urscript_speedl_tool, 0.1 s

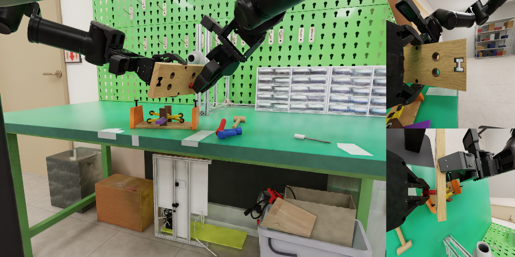R 21 32 827, -61 71 37, 54 2 84, 22. L -33 10 799, 89 33 -30, -29 94 19, 96. Camera 172, 0 19 98, 100 0 0

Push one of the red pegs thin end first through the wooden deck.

speedl(in_tool([0.024, 0.000, 0.010, 0.00, 0.00, 0.00]), a=5) # right
rq_move(255) # right
speedl(in_tool([0.000, 0.000, 0.000, 0.00, 0.00, 0.00]), a=5) # left
rq_move(127) # left
